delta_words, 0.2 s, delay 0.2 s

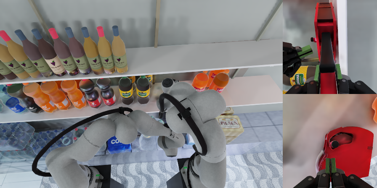R 229 1032 676, 24 93 27, 93 -15 -33, 0. L 218 1092 572, 10 2 99, -1 100 -2, 25. Camera 1116, -2 82 57, 100 2 0

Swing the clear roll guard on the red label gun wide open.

R left 1 up 2 away 2 cw 1 L left 2 up 4 away 1 tipaway 1 close 25
